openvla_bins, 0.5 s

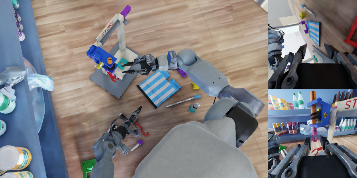R -46 -94 1214, -99 15 0, -15 -95 26, 28. L 22 110 1370, 53 -61 58, -40 43 81, 60. Camera 1433, 0 -27 -96

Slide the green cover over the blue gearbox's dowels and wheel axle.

128 128 128 128 128 128 73 128 197 135 89 67 146 151
